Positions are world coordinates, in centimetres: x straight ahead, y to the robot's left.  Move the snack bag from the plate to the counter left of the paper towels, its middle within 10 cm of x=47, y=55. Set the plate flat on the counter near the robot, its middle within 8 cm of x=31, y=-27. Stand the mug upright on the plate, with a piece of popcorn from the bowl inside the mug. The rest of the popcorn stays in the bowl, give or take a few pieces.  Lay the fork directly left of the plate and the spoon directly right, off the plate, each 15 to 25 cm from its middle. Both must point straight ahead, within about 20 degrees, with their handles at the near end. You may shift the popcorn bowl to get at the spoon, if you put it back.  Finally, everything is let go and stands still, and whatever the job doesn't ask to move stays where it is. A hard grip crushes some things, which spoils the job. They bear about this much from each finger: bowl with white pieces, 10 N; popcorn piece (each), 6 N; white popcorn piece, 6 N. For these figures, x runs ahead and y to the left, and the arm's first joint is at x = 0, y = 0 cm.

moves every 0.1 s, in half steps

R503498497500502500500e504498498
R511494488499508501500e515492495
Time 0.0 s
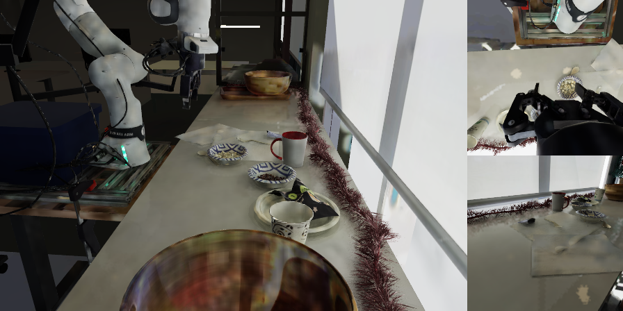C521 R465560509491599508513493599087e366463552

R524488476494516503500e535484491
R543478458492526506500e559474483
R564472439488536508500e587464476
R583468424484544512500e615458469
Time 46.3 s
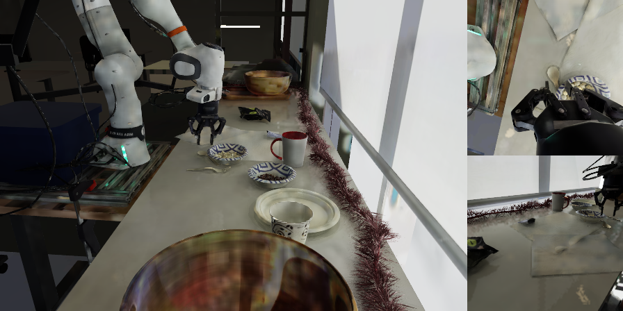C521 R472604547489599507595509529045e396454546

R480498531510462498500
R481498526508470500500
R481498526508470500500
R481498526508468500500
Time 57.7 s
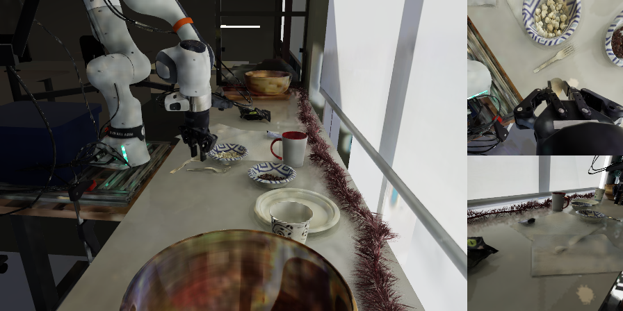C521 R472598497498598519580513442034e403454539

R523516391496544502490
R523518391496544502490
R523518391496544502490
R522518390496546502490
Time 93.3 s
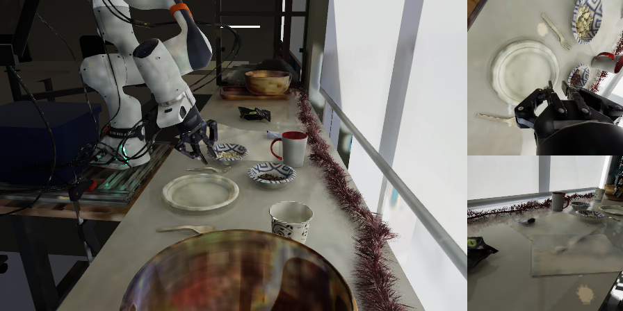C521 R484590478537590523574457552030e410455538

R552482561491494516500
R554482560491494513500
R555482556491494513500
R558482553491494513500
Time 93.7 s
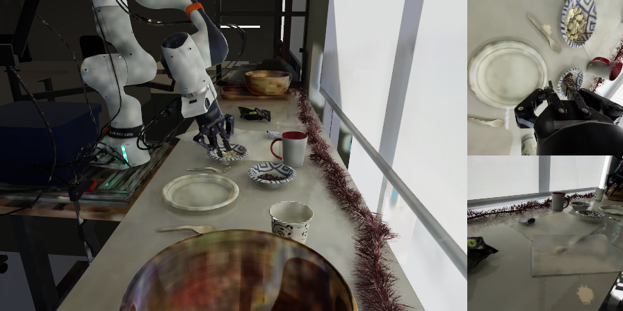C521 R494589487532592521573462557030e411455541

R560480550491494513500
R564480548491494513500
R566482547491494513500
R567484545492494515500
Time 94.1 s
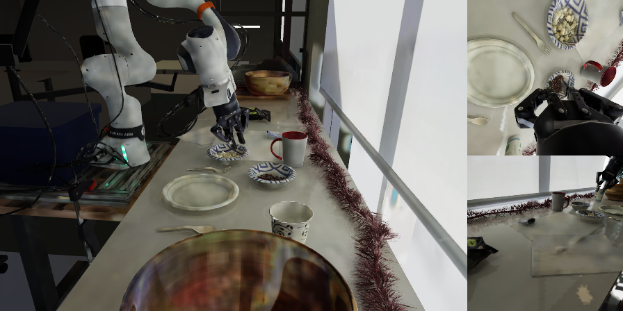C521 R504586496527595519571468562030e412455543

R570488545492494515500
R571492544492494515500
R574494543492494515500
R574496543492494515500
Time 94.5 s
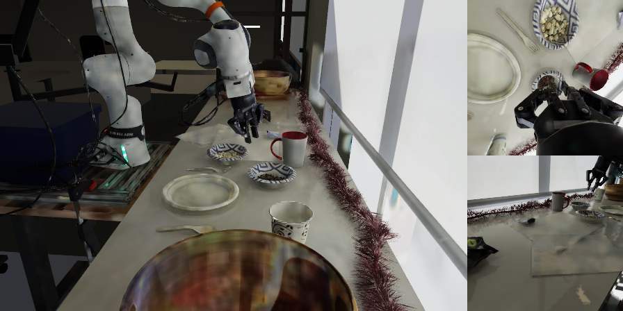C521 R515584504521596516570473567030e416455542

R574496543492494515500
R574496543494494513500
R574496543494494513500
R574496543492494515500
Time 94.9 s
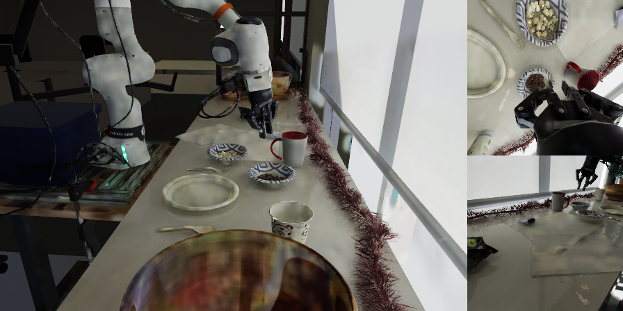C521 R527583512518598513567478571030e421457540

R570496542494494516500
R549498529495498514500
R544498524496498513500
R536498517496498513500
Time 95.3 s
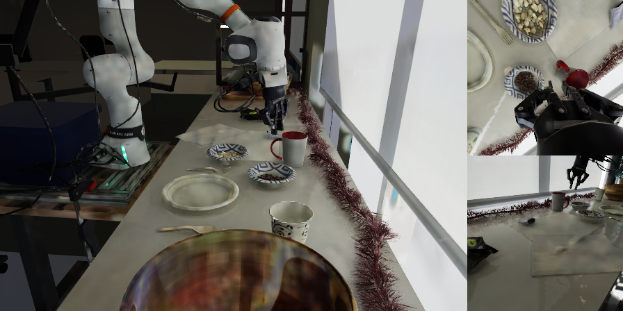C521 R536582518514598512565482574030e427459538

R535498515495498514500
R530498514494500513500
R525498512495500512500
R517498508495500512500
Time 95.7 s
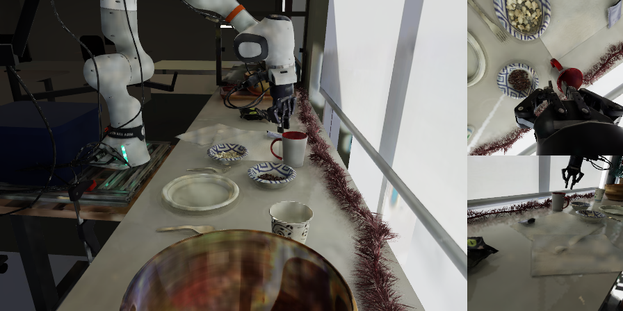C521 R541582522512599511564484575030e431460536

R513498504496500510500
R510498501495502509500
R510498501493502510500
R509498502493502510500
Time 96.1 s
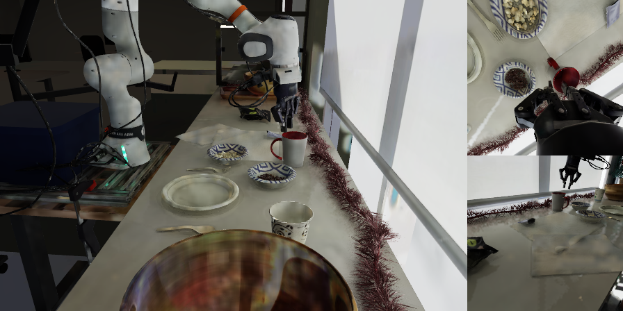C521 R544582523511599510563485576030e433461535

R507498501495502512500
R503498497496502510500
R498500493495502509500
R494500489495502509500
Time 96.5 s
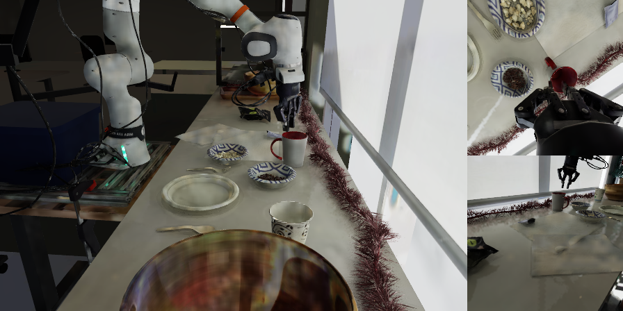C521 R546582524510599510563486577030e434462535

R492500490495504509500
R492498490496504507500
R492498490496504507500
R492498490496504507500
R492498490496504507500
R492498490496504507500
R492498490496504507500
R492498490496504507500
R492498490495502506500
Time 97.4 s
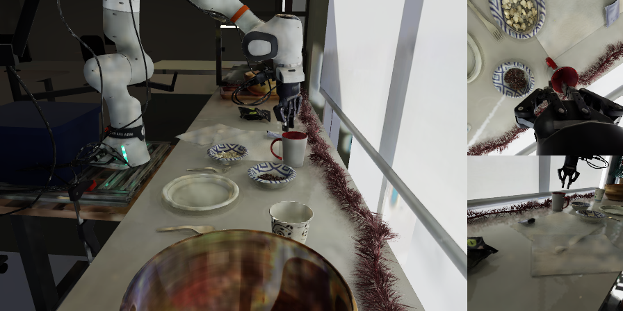C521 R545582524508599510564487576030e435462535

R495500493496500504500
R497500494
hold
hold
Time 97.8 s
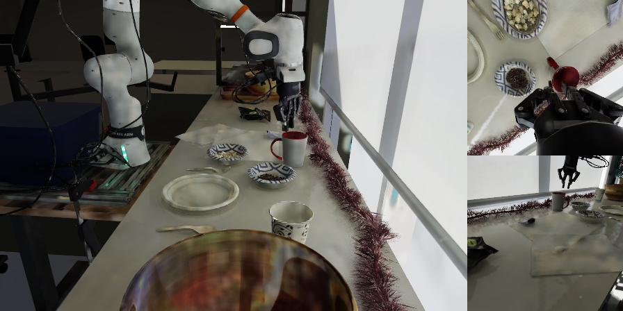C521 R545582523507599508564489576030e435462534

hold
R498518496
R500536494
R500548494
R504552496
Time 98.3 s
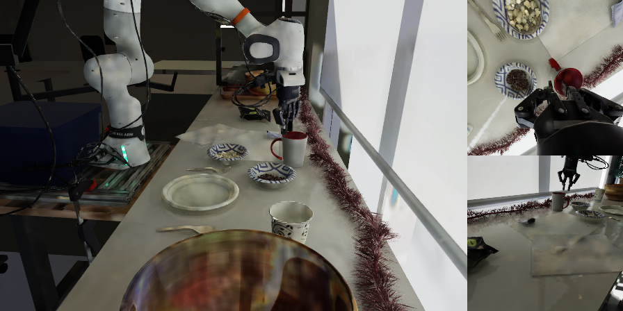C521 R544585523505600509564490576030e437463533

R507548495
R508538497
R507530498
R507524498
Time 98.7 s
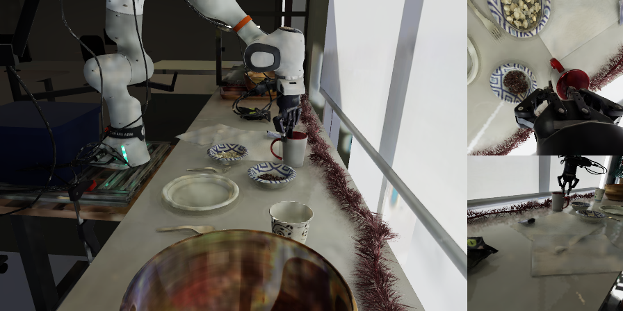C521 R544591523505599509564490576030e440465531

R506522500
R506522500
R506522500
R504518501
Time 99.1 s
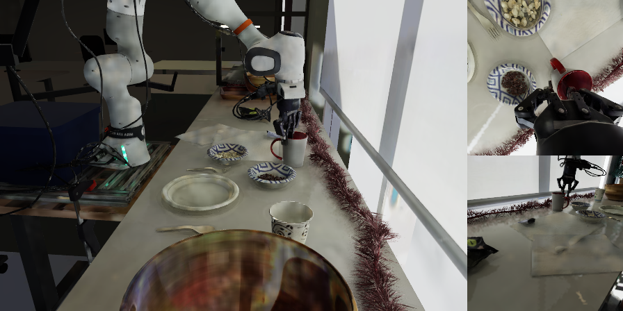C521 R545594523505599509564490576030e441466530

R503514500
R503508500
R503504497
R503502497
R503502497
hold
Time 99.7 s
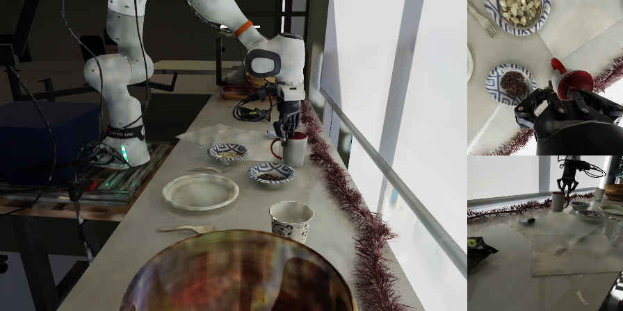C521 R545595523505599509564490576030e442466530

hold
hold
R496504502
R494504500
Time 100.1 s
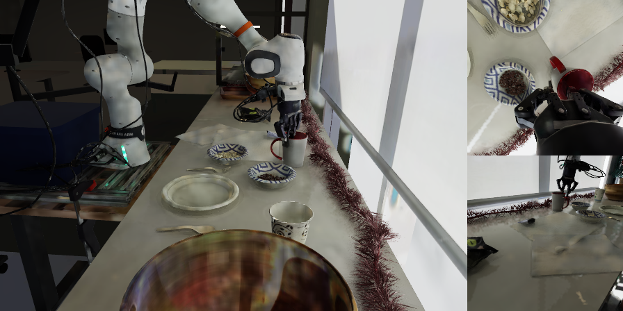C521 R546595523507599508564489576030e442466530

R494502500
R494500500
R497498500
R497498500
R497498500500502500470
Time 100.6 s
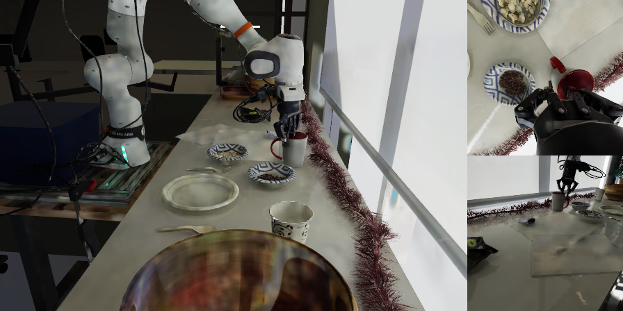C521 R546596523507599508564489576028e442466530

R496498499500502500470
R496498499500500500474
R496498499500500500484
R496498502500500500493
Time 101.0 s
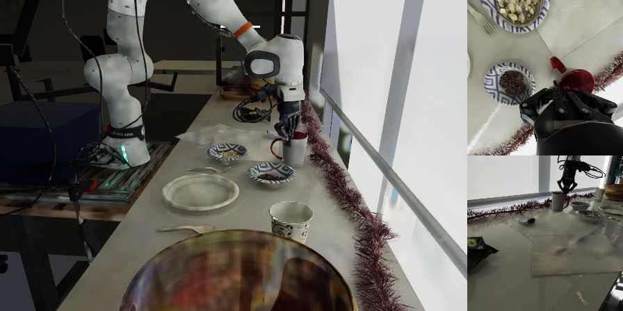C521 R546596523507599508564489576006e442466531

R496498502500500500494
R496498502500500500494
R496498502
R496498502
R496498502
R496498502
R496482502
R496466502
R496442502
R496418502
R496408502
R496406504
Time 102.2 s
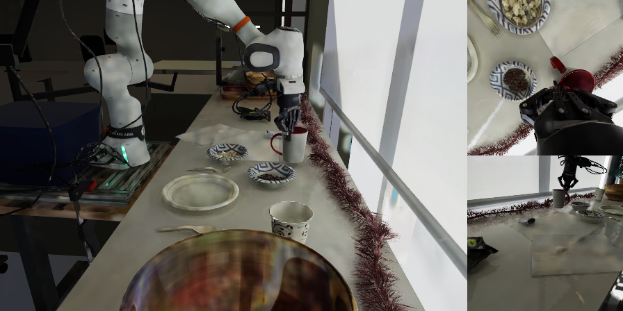C521 R545589522507600506564491576006e439464532

R499426507
R500448508
R503466508507500501494
R505476510507500501494
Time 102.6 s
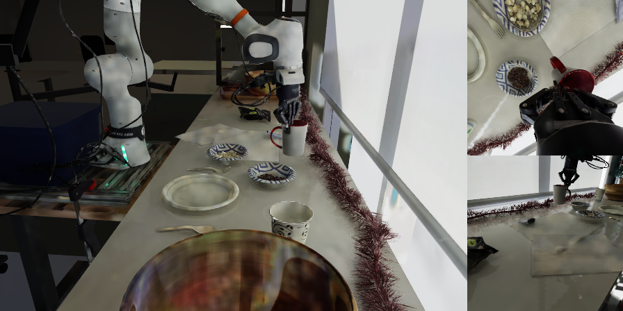C521 R545584522507600505564491576006e436462534

R505478510507500501494
R505478510507500501494
R505478510507500501494
R505478510507500501494
R506478508506500500494
R506478508506500500494
R507478507
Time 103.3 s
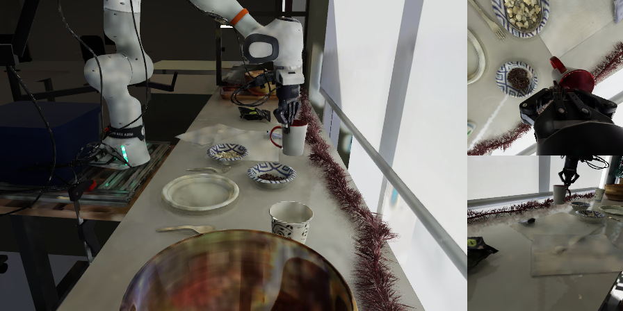C521 R544584522507600506565491576006e435462534

R506478505
R506478505
R506478505
R490478493504502501494
R474476481
R452478464503506500494
R434482451501508499494
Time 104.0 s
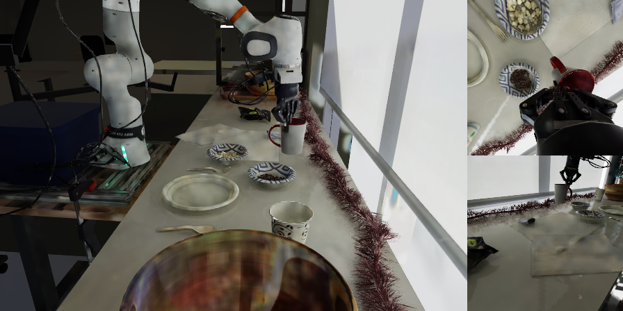C521 R542582520506600507567490573006e433461535

R418486444501508499494
R411488443501508499494
R411488443500508497494
R413488444500510497494
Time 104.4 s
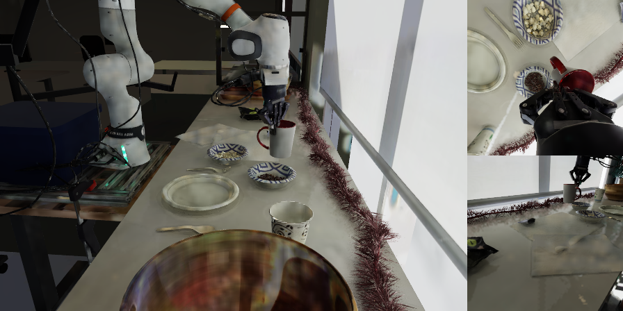C521 R530582511505600508572490569006e427459537

R417490446498510496494
R418490447498510496494
R420492446497508494494
R420492446497508494494
